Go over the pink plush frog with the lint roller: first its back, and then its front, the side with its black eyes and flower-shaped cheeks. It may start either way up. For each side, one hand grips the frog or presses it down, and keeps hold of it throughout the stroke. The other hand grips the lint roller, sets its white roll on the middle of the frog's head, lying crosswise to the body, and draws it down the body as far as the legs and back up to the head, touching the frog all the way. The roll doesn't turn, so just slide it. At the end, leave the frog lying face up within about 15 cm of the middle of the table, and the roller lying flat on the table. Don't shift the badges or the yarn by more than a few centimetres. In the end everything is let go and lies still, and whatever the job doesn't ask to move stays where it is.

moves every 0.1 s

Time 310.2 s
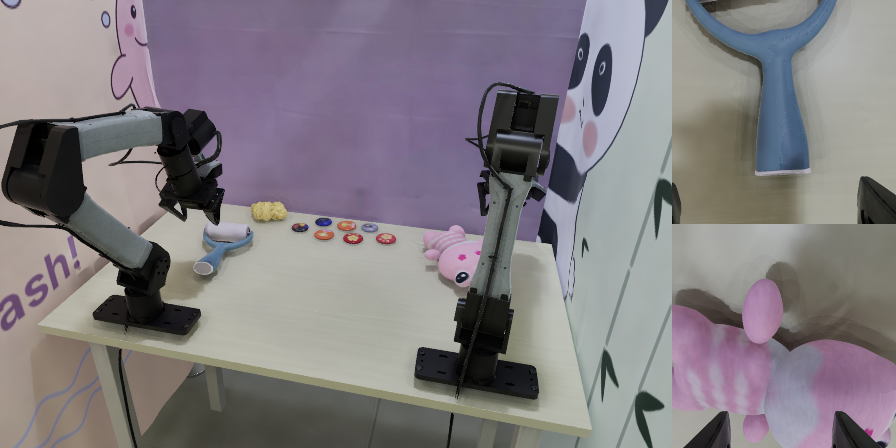C529 R586636504481598510536517408043 L427633496508594533597500474073

R497509517498512505500 L502509496
R497509517498510504500 L502507496
R497508515498508504500 L502506497
R497507513499507503500 L502505498501498501500
R497504511499506503500 L501503499
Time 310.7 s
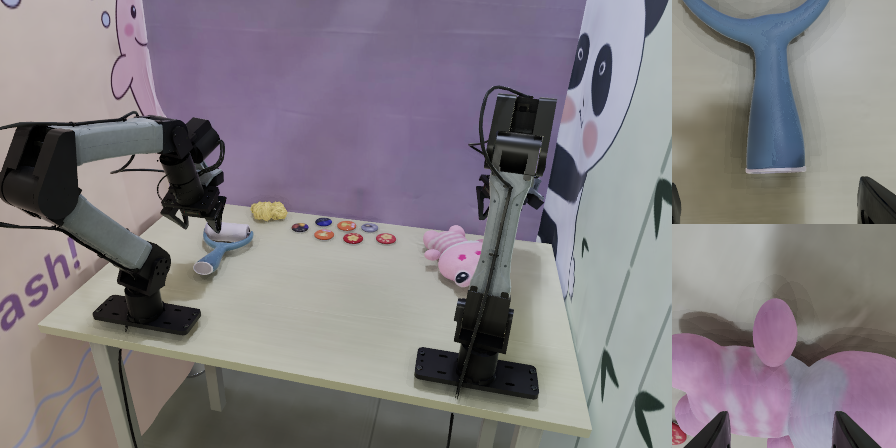C529 R586640507479597508525514404043 L428636494508594533597501475073

R497504510499505503500 L501503499
R497505510499505503500 L501504499
R496506510499504503500 L501504499
R496505509500504502500 L501502500
R496502508500503502500
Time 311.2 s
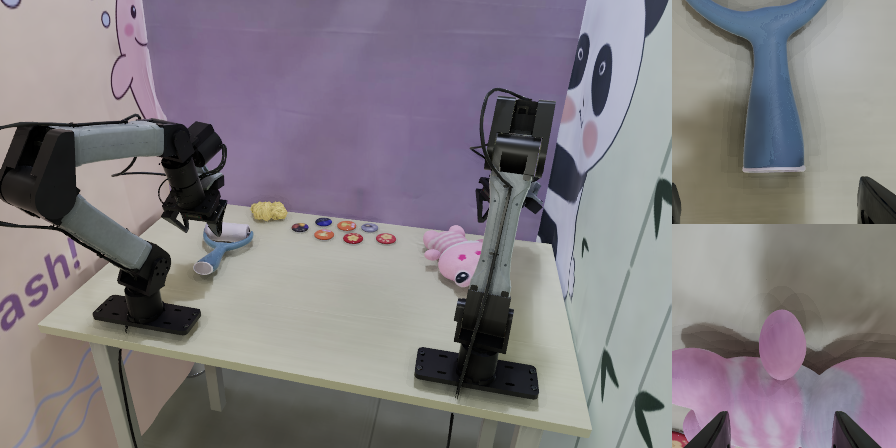C529 R586643509477597507520512403043 L428638493507594532597501476073

R497500506
R497500506
R498499507
R498499506
R498499505
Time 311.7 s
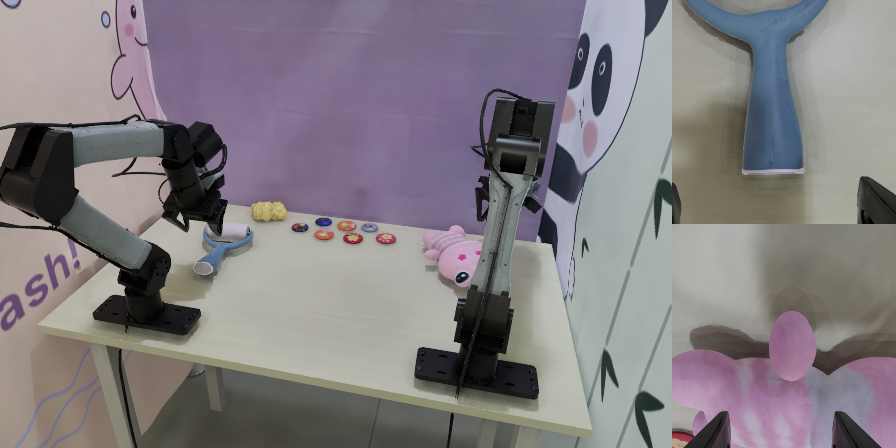C529 R586643510477597508519512403043 L428638494507594533597501477073

R498500502
hold
hold
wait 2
R500503500 L500504499
R500506500 L500508499
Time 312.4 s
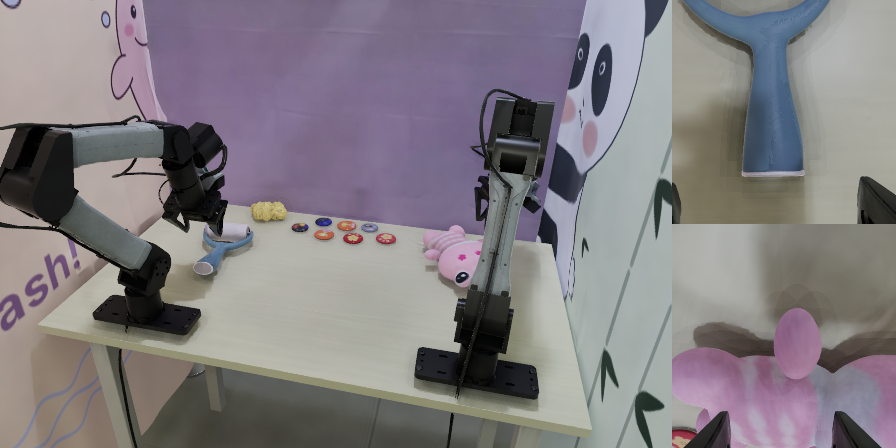C529 R585643511476597508518513403043 L428638494507594534597501477073

R501513499 L499518497
R501519497 L499524497
R500527494 L498529496
R499531492497500500500 L498529497
R499530492496500500500 L498528498
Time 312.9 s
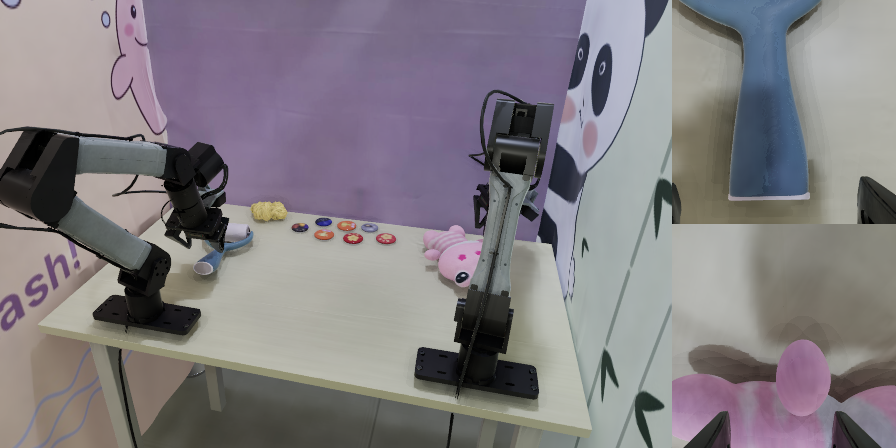C529 R586649512477597509518514403043 L428649493508593535597501477073

R498528493496501500500 L498527498
R498525494 L498524499
R497523493 L498522499497500501500
R498520493 L498519500497500501500
R498518493 L499516500
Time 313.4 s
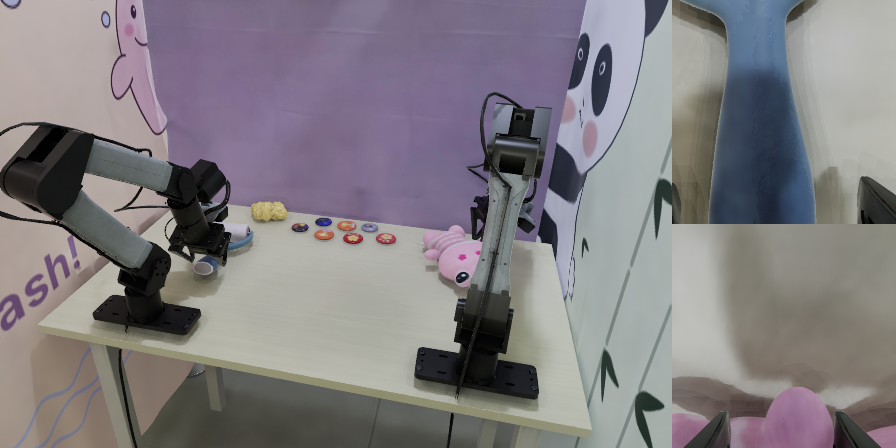C529 R585656512476597509518513402043 L429658494508593535597501477073

R499514493 L499512500
R498512493 L498508500
R499510494498500500494 L498505499498501500494
R499509494498500500494 L499503499499501500494
R500508493498500500495 L499502499499501500494
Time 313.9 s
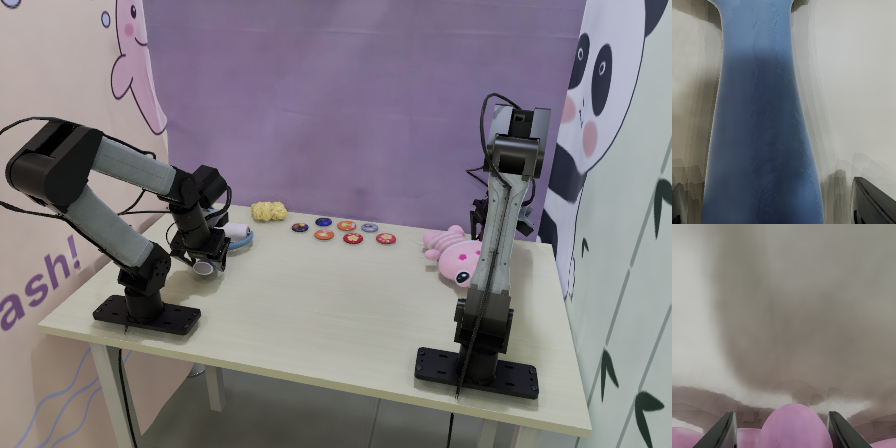C529 R585658512476597508518513402037 L428661494507594534597501477067

R500507493
R500507494
R500505495
R501503497
R501501498
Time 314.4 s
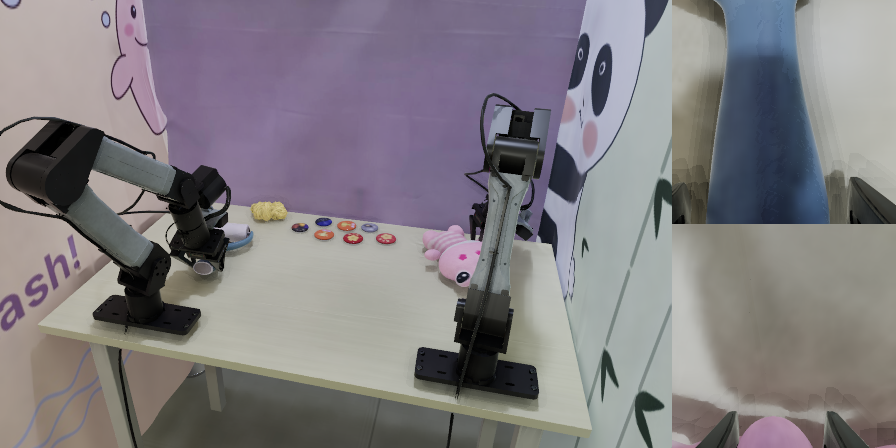C529 R584660510476597507518511402036 L428661494506594534597502476065

R501500499500500499494 L501500499499500500494
R501500500500500499494 L501500499499500500494
R501499500500500500489 L501500500499500499489
R501499500500500500489 L501499500500500499489
R501499500500500500489 L501499500500500499489
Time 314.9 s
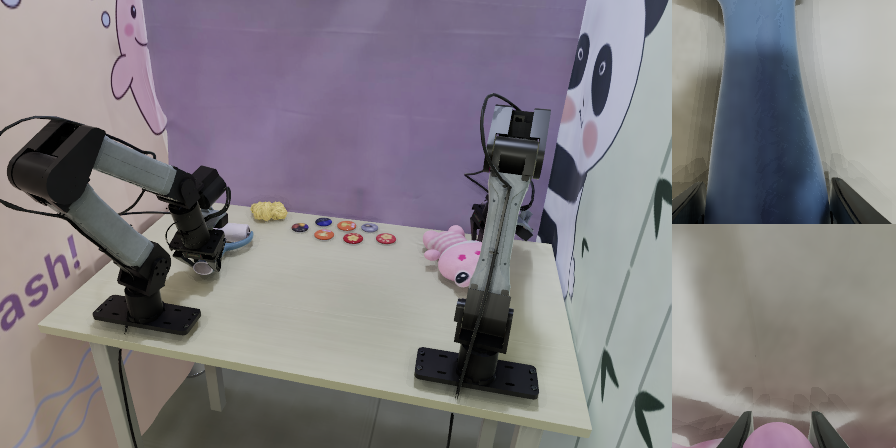C529 R584660510476597507518511402024 L428661494507594533597502476050

R500499501500499500489 L501499500500500500489
R500499501500499500489 L501499501500500500489
R501499501500500500489 L501499501500500500489
R501499501501500500489 L500499501500500500494
R501499502501500499494 L501499501500500500494
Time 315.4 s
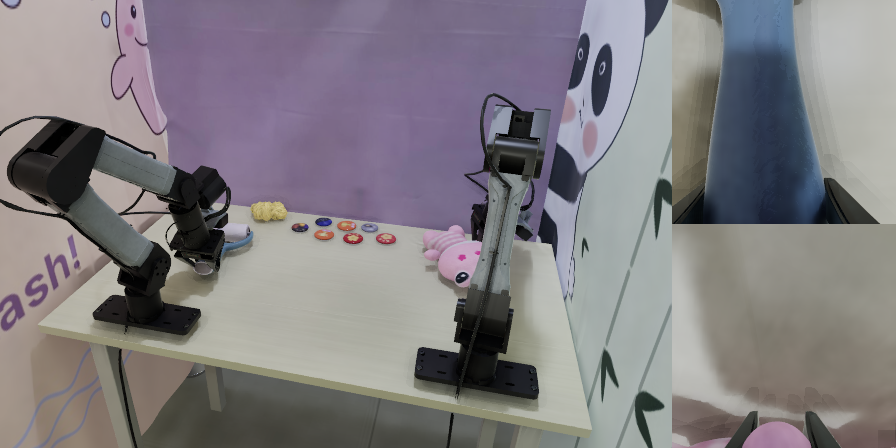C529 R584660510476597507518511402019 L428661494507594533597501476044

R500499501500500500494 L501499501500500500494
R500496501500500500494 L501494501500500500504
R501494501501500500504 L500489501
R501491502 L501477502
R501489503 L502469504
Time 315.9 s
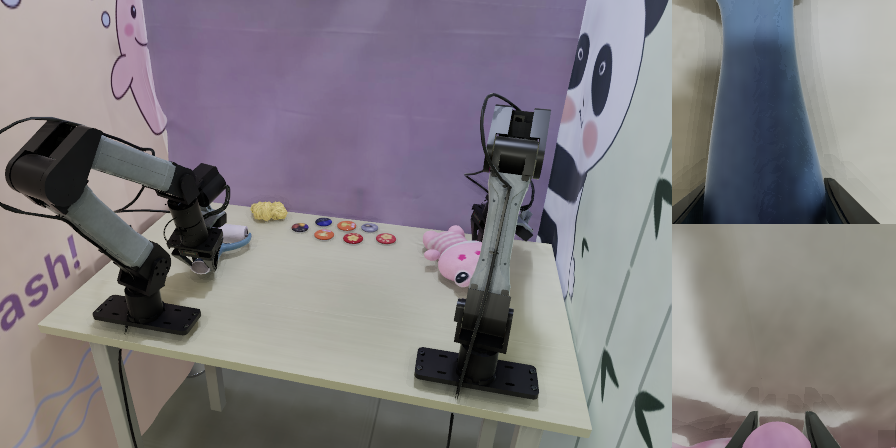C529 R584660509475597506518510402019 L427659491505596529597503476044

R501487504 L505466508504500498500
R501486505 L506467511506500497500
R501487504 L505474509505500498500
R501487504 L503478508504500498500
R501486505503500499500 L503480508504499498500
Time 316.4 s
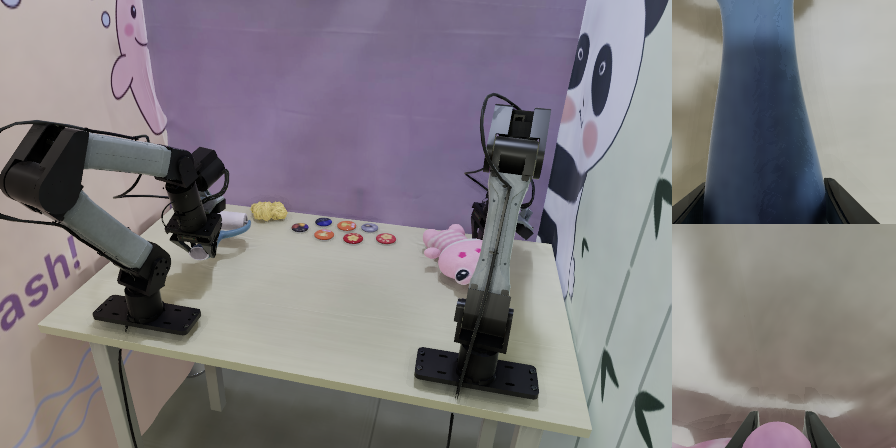C529 R584659509475597505517510402019 L427651492505595530597502476044

R501486505503499499500 L503480507504500498500
R501486505503500499500 L503481507504500498500
R501486505503500499500 L503481507504500498500
R501487505503500499500 L503481507504500498500
R502487505503500499500 L503483507505500498500
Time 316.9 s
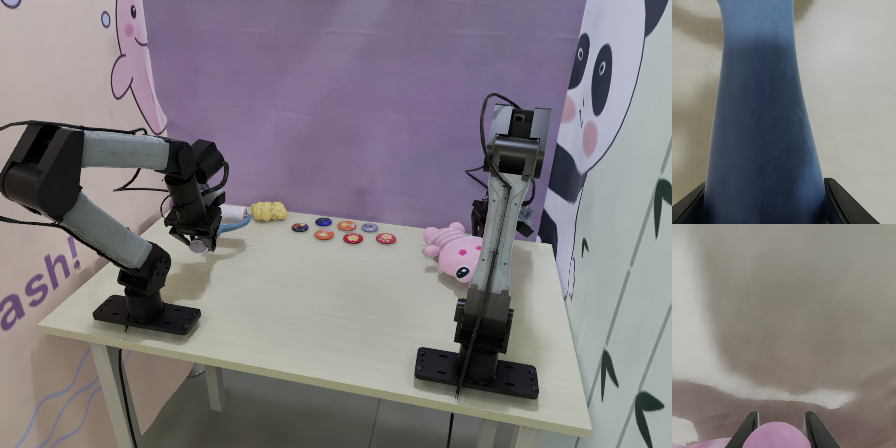C529 R584658509475597505517509402019 L428647492505595529597502476044

R502488504503500499500 L503486507505500498500
R502489504503500499500 L502488506504500499500
R501489504503500499500 L502490506503500499500
R501489504503500499500 L503490507504500499500
R501490504503500499500 L503491506504500499500
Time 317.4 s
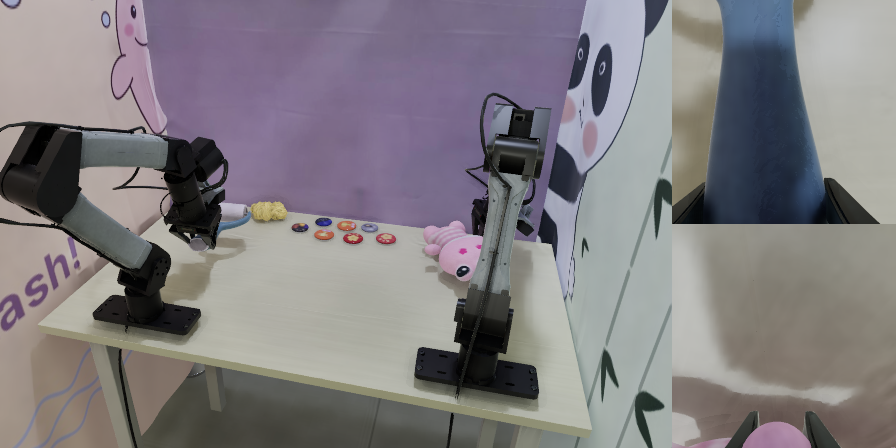C529 R584657510475597505518510402019 L428646492506595530597502476044

R501491503503500499500 L502491506503500499500
R501491502 L502492505503499499500
R500493502 L501495503
R500496501 L500498502
hold
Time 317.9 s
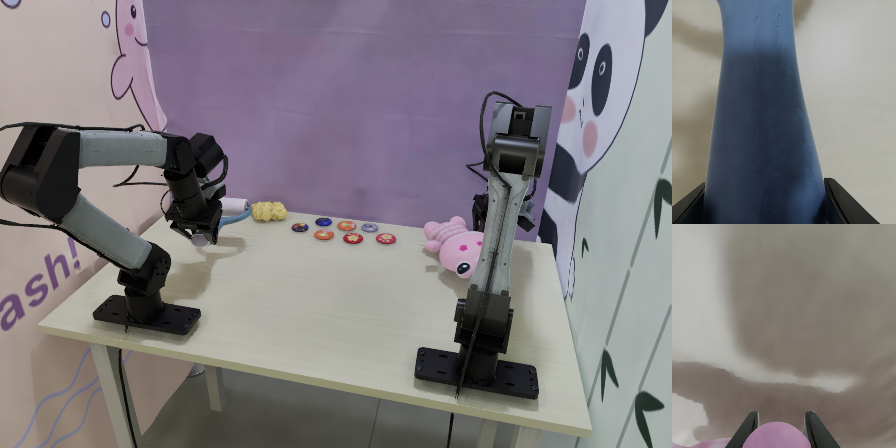C529 R584654510476597507518512402019 L428644494507594533597501476044

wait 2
R488498498501498503500
R477495496502496506500
R464492493503493510500
R454492491505491513500
R450492491505491515500
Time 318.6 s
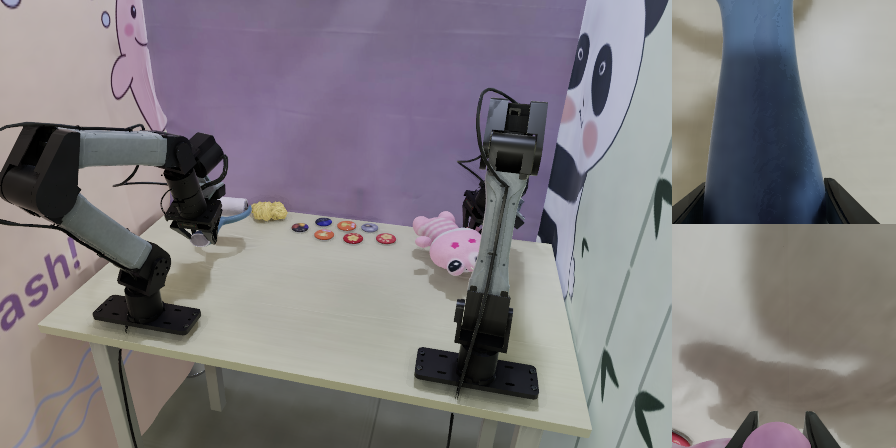C529 R575651509469595510522517404019 L428644494507594533597501477044

R462496492504493513500
R462495493504493513500
R458495492505493514500
R451493490505492515500
R461494492504493513500
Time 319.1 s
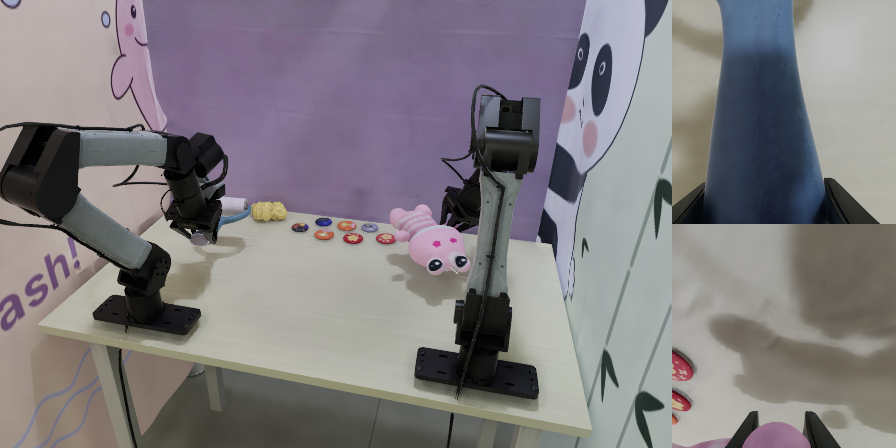C529 R561647507456589514528528408019 L428644494507594533597501477044

R461494492504494514500
R458494491505493514500
R451492488505492516500
R461493490503494513500
R462493490503495514500
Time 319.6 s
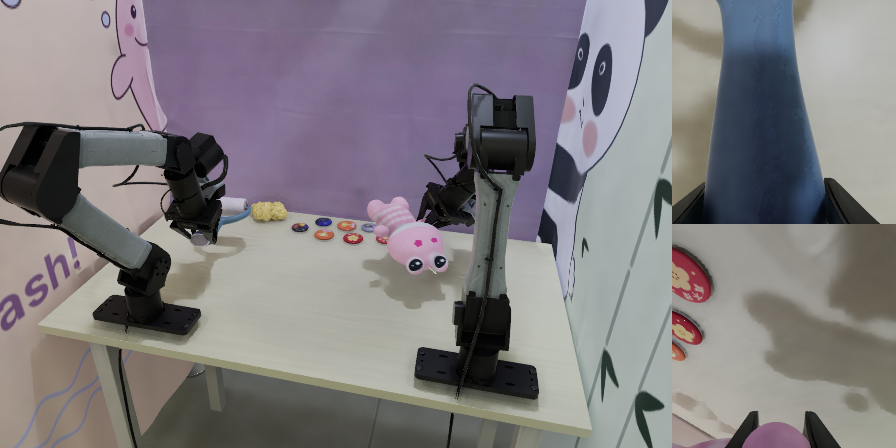C529 R547643506444581517532540414019 L428644494507594533597501477044

R459494490504495514500
R452492487504494516500
R462493488501496514500
R463493488501496514500
R460493488502496515500
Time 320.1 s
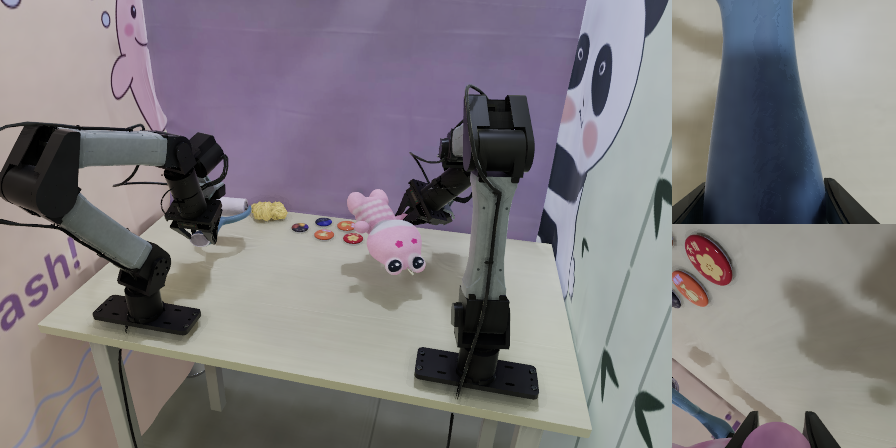C529 R533639505433572521532554422019 L428644494507594533597501477044

R453492485503495516500
R463494485500496513500
R464494485499496513500
R462494486501496514500
R455493484502495515500
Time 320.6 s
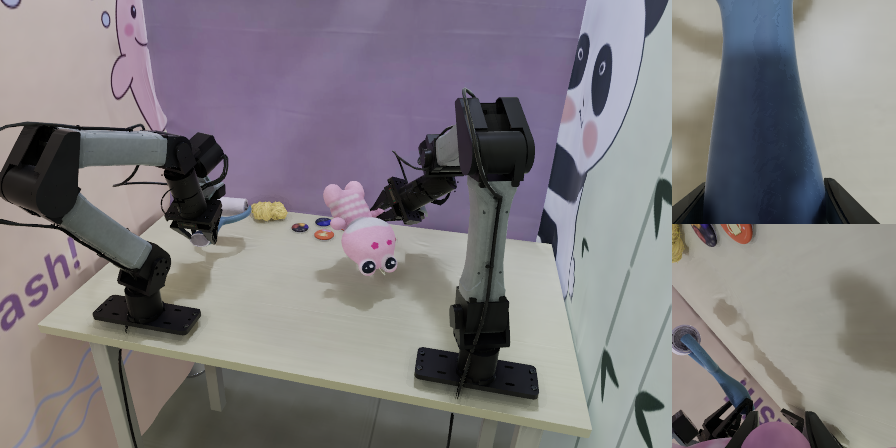C529 R517635504423559526530568433019 L428644494507594533597501477044

R466496483497496513500
R467497482496496512500
R464496484499496513500
R457494482501495514500
R469499482497496511500
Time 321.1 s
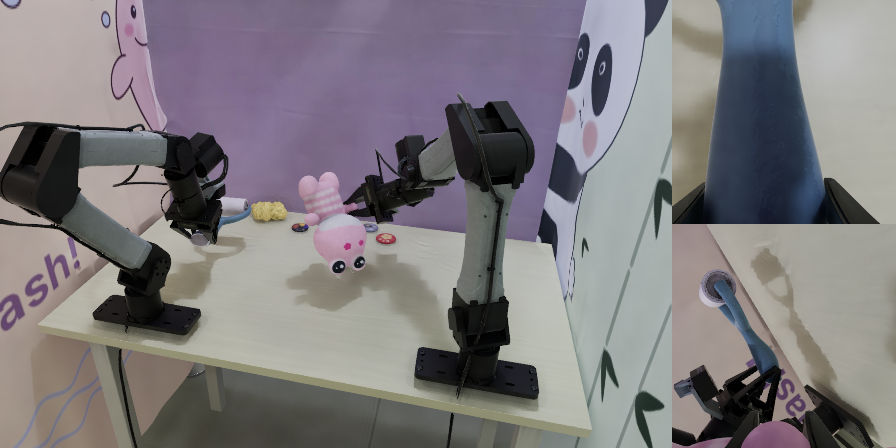C529 R503630503415545527523579443019 L428644494507594533597501477044

R470501482495497510500
R467500484498497511500
R459498483500496512500
R472506484495497507500
R473511486494498506500
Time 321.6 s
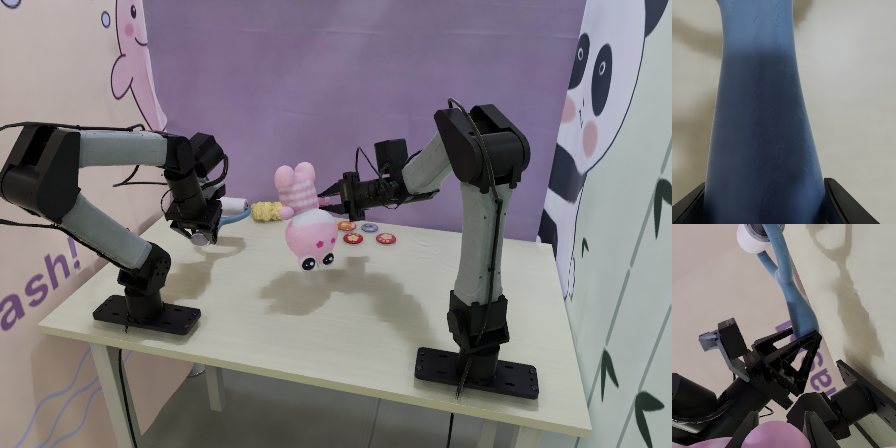C529 R488622499407527525513588454019 L428644494507594533597501477044

R469512489497499507500
R462513489499498508500
R474522490494499504500
R475523493494501503500
R470517494498501505500
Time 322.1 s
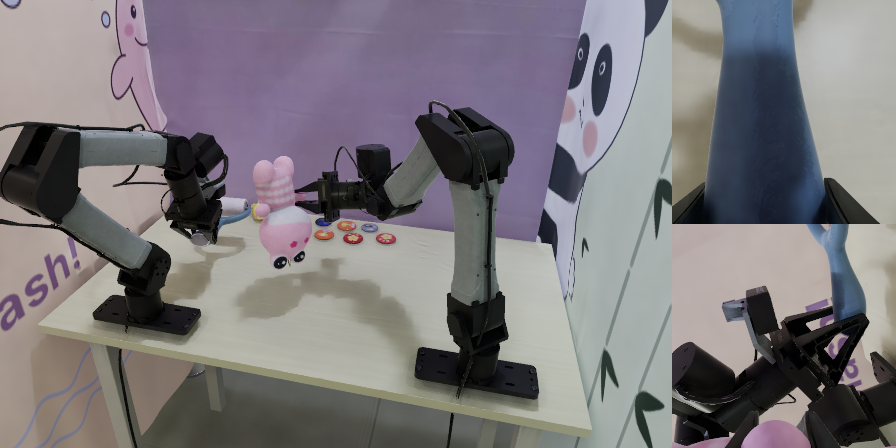C529 R474617496404511524502594465019 L428644494507594533597501477044

R462514492500500507500
R473518495497501504500
R476516499497502503500
R474508502501502505500
R479509503515501500500
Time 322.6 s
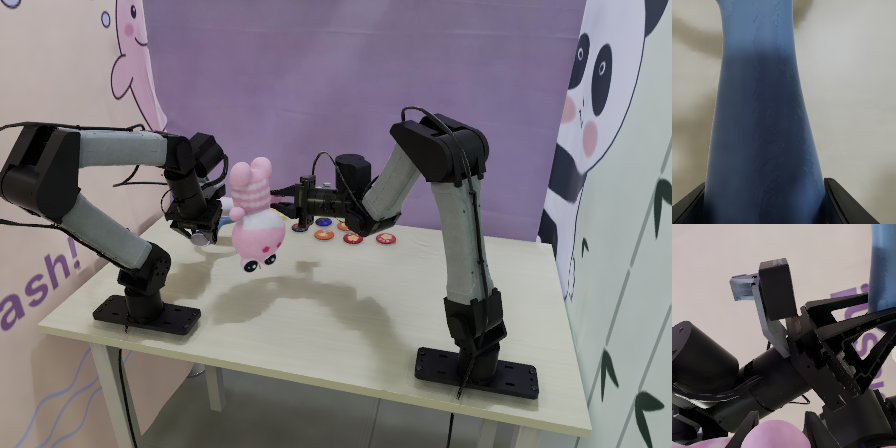C529 R462616493403500522494596472019 L428644494507594533597501477044

R488514503527502494500
R496514505544502489500
R498513505556502486500
R497514503564501484500
R497514503567501483500
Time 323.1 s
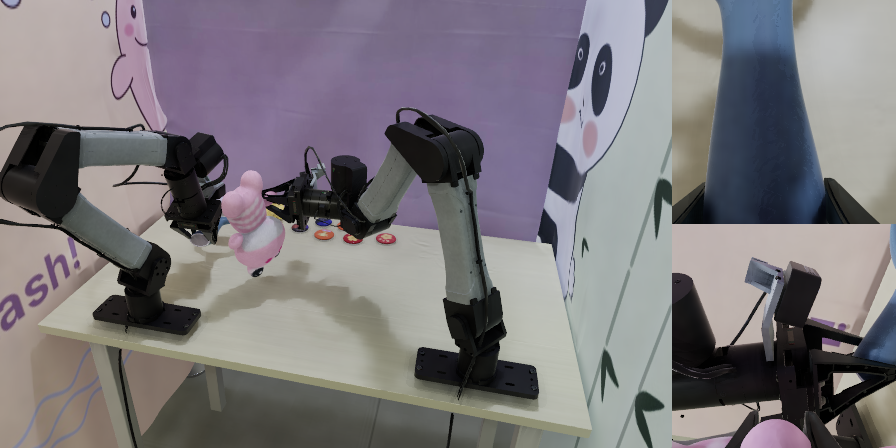C529 R461616493403500523506596528019 L428644494507594533597501477044

R497514503569501482500
R497514503570501482500
R497514503570501482500
R497514503570501482500
R497514503565501483500
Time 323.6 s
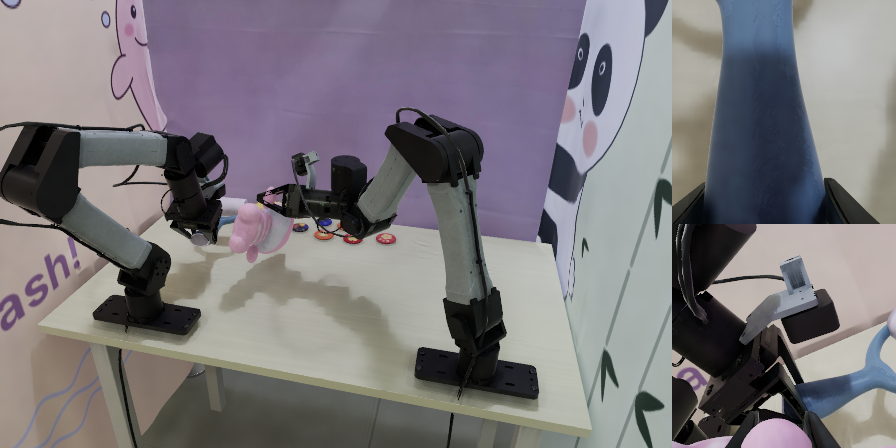C529 R461616492403500523521539590019 L428644494507594533597501477044

R497514502560501484500
R497520502545501488500
R497527502532500491500
R499540501524500492500
R501551500521501491500
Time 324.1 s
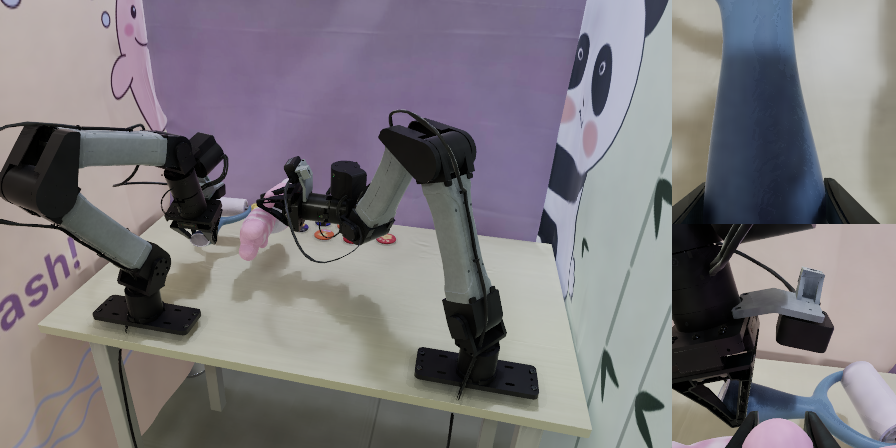C529 R460619493403498524524485596019 L428644494507594533597501477044

R512548495514501491500
R522545491507501492500
R529536487503501493500
R534532489500502494500
R536530487498502494500
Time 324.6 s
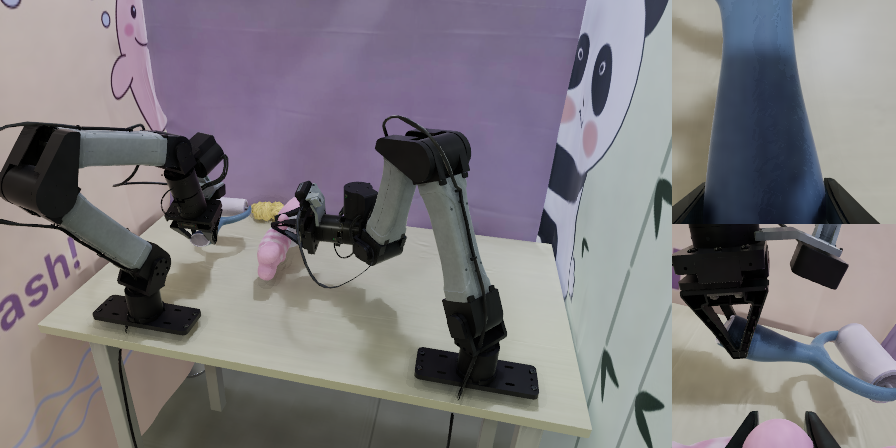C529 R467629490403502526525474593019 L428644494507594533597501477044

R535522486499501495500
R535519485499501495500
R535523484497501494500
R534529484495502492500 L506497496499501500500
R534534484494503491500 L513494492497502500500
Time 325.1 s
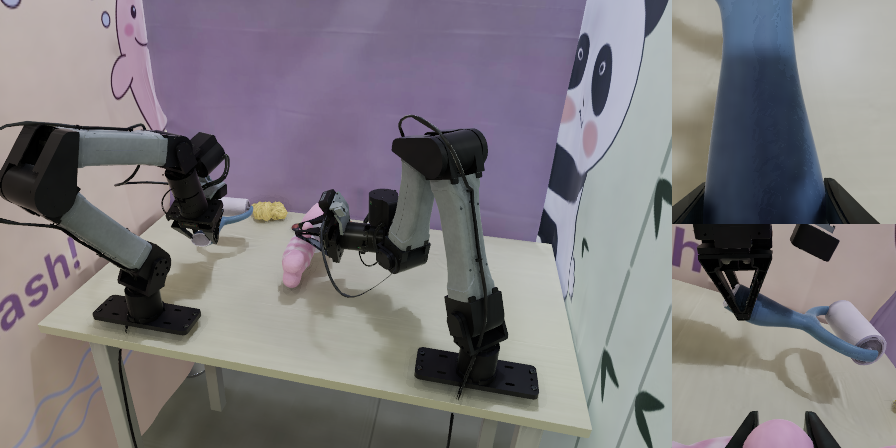C529 R481632486405505530527469591019 L430643493508594533597501475044

R531538485492503490500 L522489487495502501500
R529542485490504489500 L527487483493501502500
R526544486489504488500 L528486483493500502500
R524547487487505488500 L528486483493498502500
R523550487486506487500 L528486482493498502500
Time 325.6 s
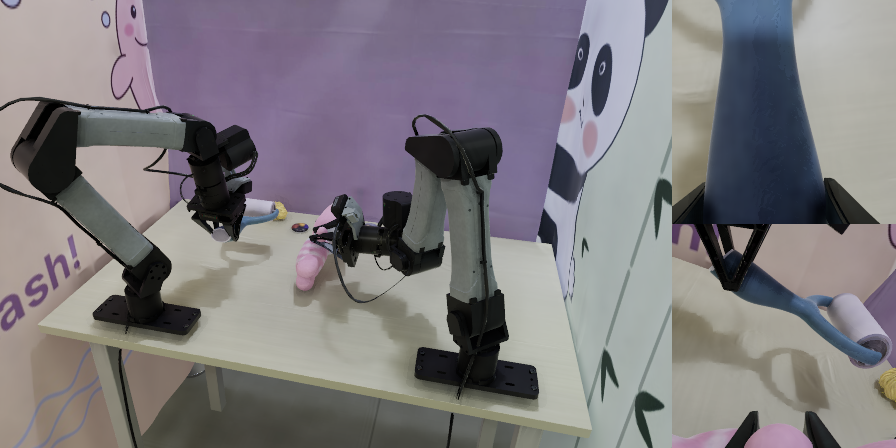C529 R488634483406509533528464589019 L443637486508597523594500465044

R524555486485506486500 L530485482493498502500
R521554487485506487500 L520490487495497502500
R521558487484506486500 L520490486494497501500
R521563486483507484500 L523489483493499502500
R522567486482508483500 L530487479491501502500
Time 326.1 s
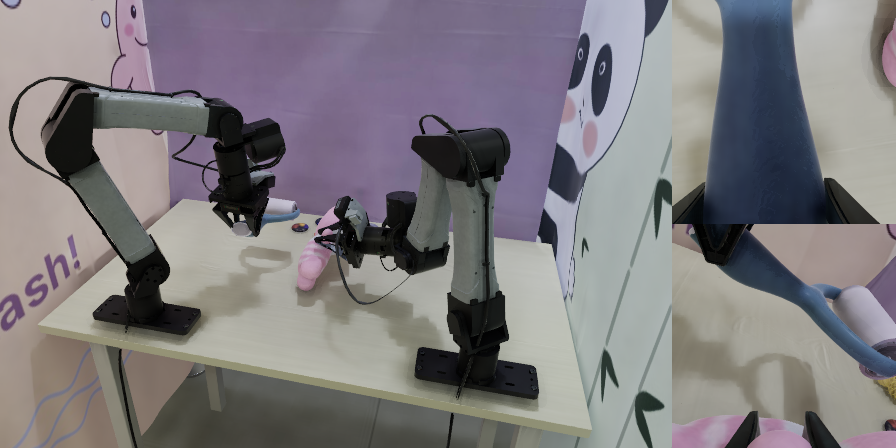C529 R490634483407513535528462588019 L456631481507598516593500462044

R522567486482508484500 L522492483493500501500
R522570485481509483500 L522493482492500501500
R521570485480508483500 L511497486493499502500
R521569485480508484500 L507500491495498501500
R521572484480508483500 L512498487494499501500
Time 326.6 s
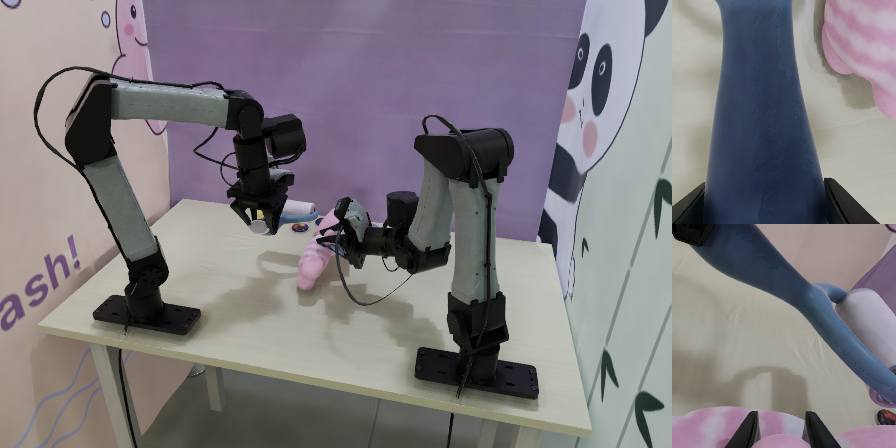C529 R491635484409515538530460587019 L464628476507599511592498460044

R521570484480508484500 L510498488495500502500
R520569483480508484500 L506500490495500502500
R521571482479508483500 L511498488494500502500
R520571482479508483500 L509498489494500502500
R520570481479507484500 L506500490495500502500
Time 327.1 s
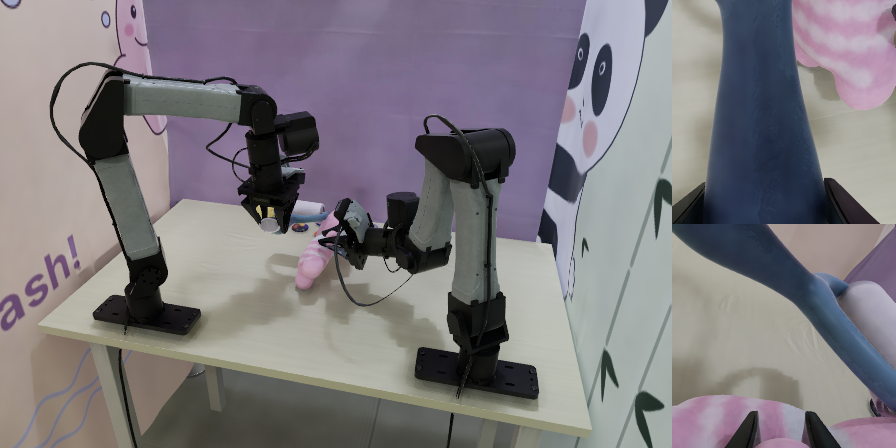C529 R492636485411517541532459586019 L469626474506599508592498461044

R519568480479506485500 L500503492496501502500
R518567480479505486500 L499503492496502501500
R518565479479504486500 L499503492496502502500
R517566478479504486500 L509505486494503502500
R517565477479504486500 L518506483493504502500
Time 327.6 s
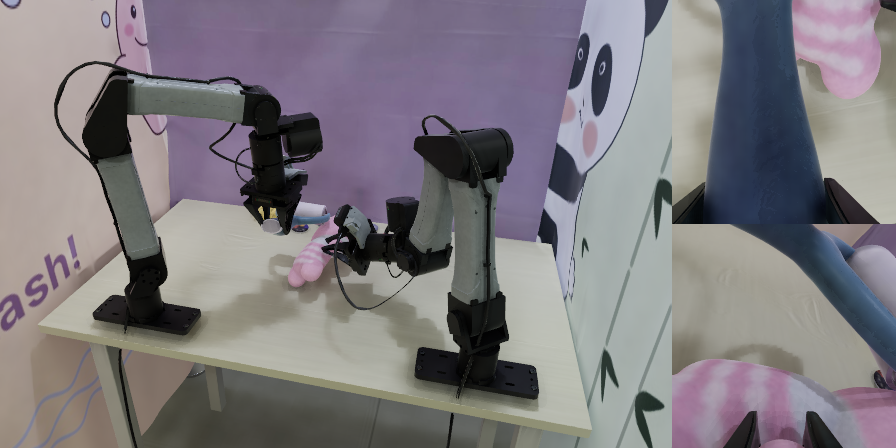C529 R495643485414525545534462586020 L471626473505600506591498459044

R515559478480504488500 L521506482492503501500
R511549479483502490504 L516505484493502500500
R508539481487500492500 L511507488495500500500
R507533482489500494500 L509508493
R506530482490499495500 L509509496
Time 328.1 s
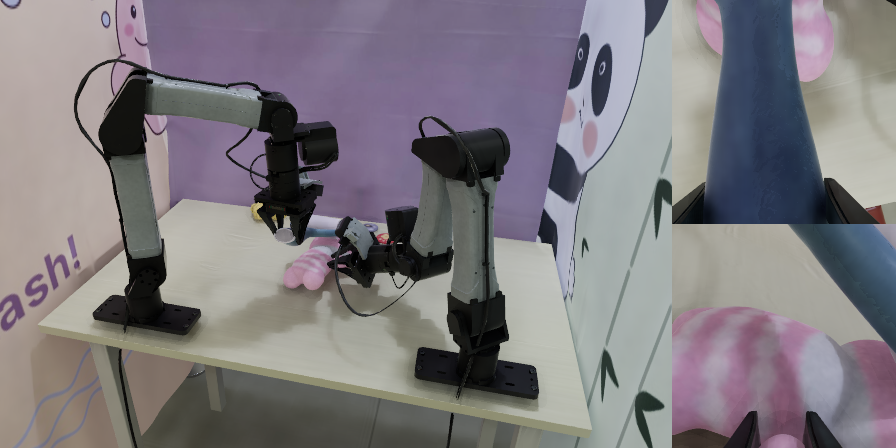C529 R497650484418534545535468588020 L477628468505600500589496455044

R505529483490499495500 L507509497
R504527483491498496500 L505509498
R503523485492498496500 L503510499
R502518487493498497500 L502510499
R501512489494499498500 L500510499
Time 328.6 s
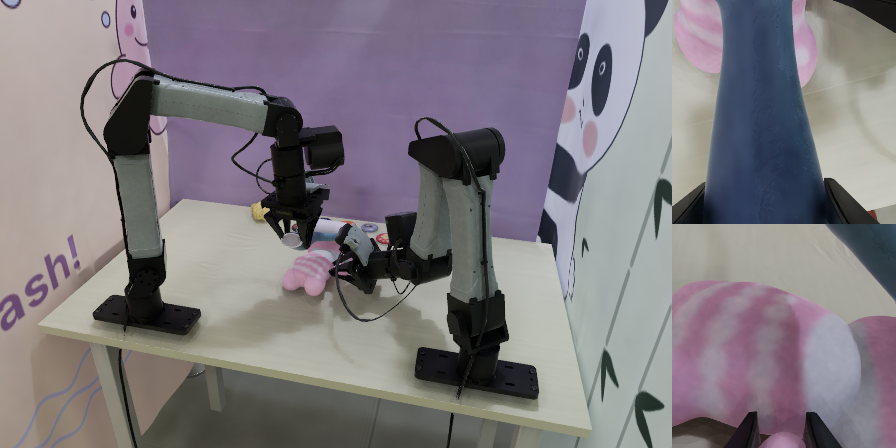C529 R498654482419538544534469589020 L480630466507600499589494455044

R501509491495499499500 L498511499499498503500
R500507493496499500500 L497510500499498503500
R500504496497499500500 L496510501500498503500
R500502497 L495509501500498503500
R499499499 L495509501500498503500
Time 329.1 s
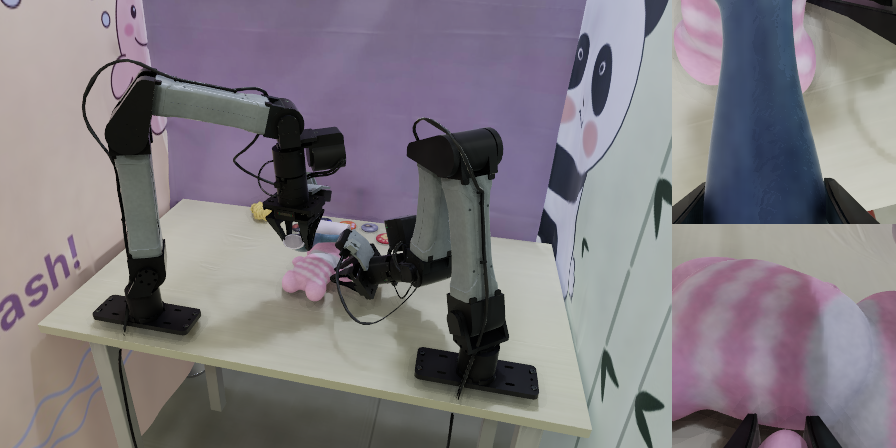C529 R498657480419541542533472590020 L481630466507600499589493455044

R499498499 L494509501500498503500
R499497500 L494509501500498503500
R499497501 L494508501500498503500
R499497501 L494507501499498503500
R499497501 L494506500499499503500
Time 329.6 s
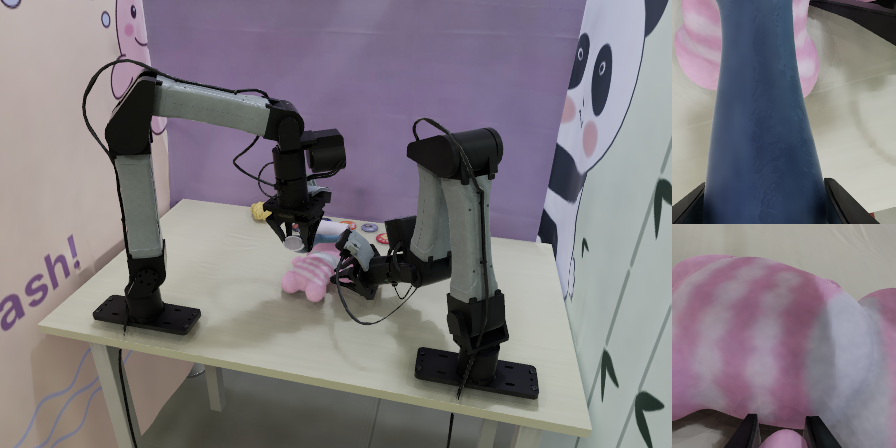C529 R498657480419541541532473591019 L481631466507600499589494455044

R499497501 L495505500499499503500
R499497502 L497503500
R499498502 L498502501
R500498501
hold
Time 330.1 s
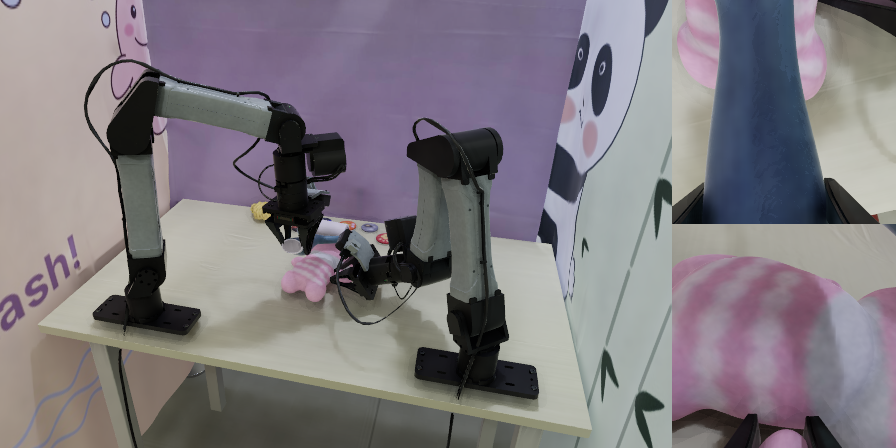C529 R498657479419541541532473591019 L480633466505600499590495456044

hold
R500498501
L495497497501501498500
L491494494502502497500
R500498501 L486496488502504496500
R500498502 L484497485503505496500
R501499502 L484498480503507496500
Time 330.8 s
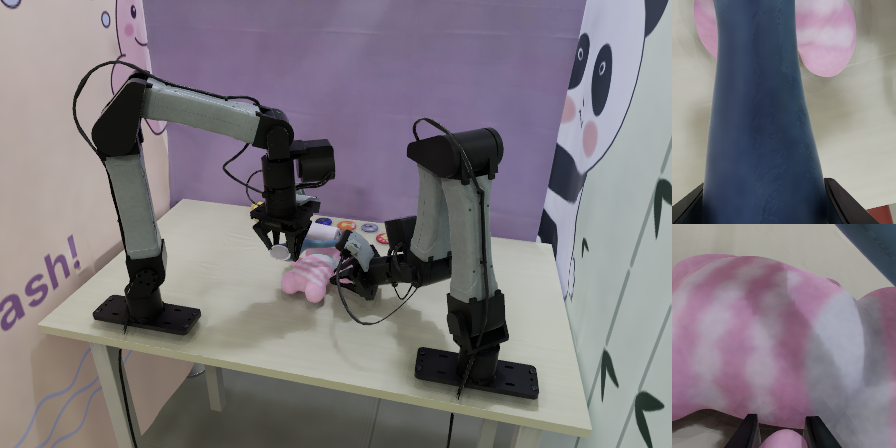C529 R498657479418541540532474591019 L474635462503600498588497453044

R501499502 L486498480503507496500
R501499502 L488496479504507494500
R501499502 L489494478504507493500
R501499502 L488494477503507494500
R501499502 L487496478503506494500
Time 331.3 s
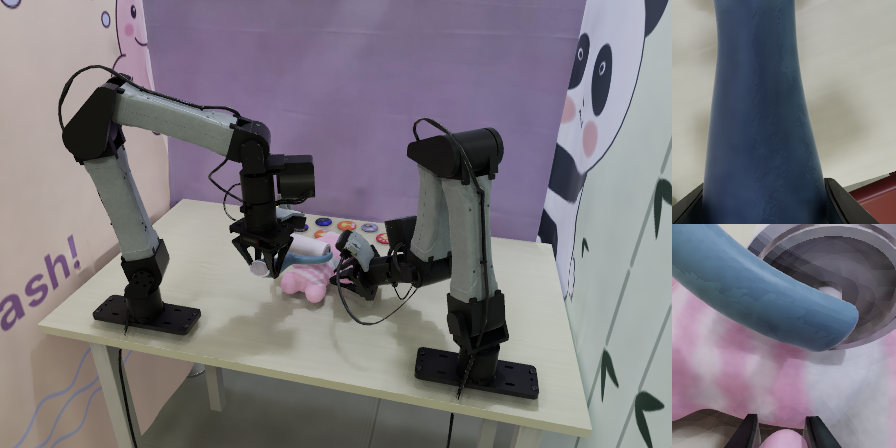C529 R498657479418541540532474591019 L466637451503600498584497445044

R501500502 L488497479503505494500
R501500502 L489497479502503494500
R501500502 L493498482502501494500
R501500502 L496499484502500494500
R501500502 L501497491502499494500
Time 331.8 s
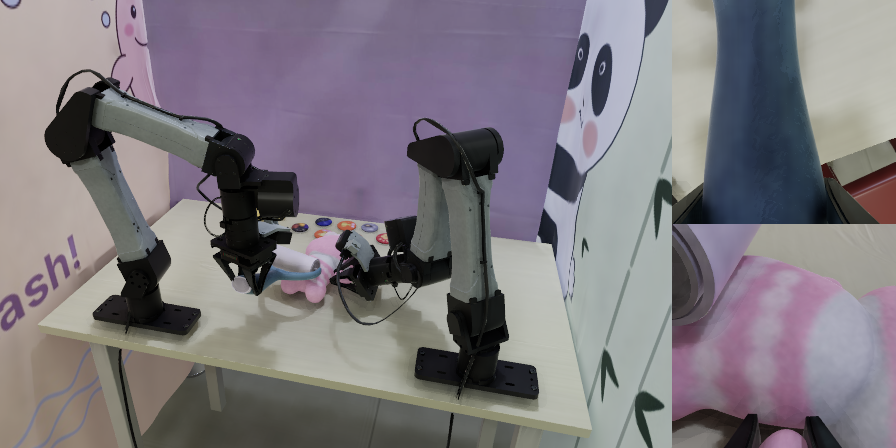C529 R498657479418541540532474591019 L459639443503600498581497442044

R500500502 L504495497503499494500
R500500502 L510491507502498495500
L514489515502498497500
R501500502 L520488522501499496500
L526488526501501495500
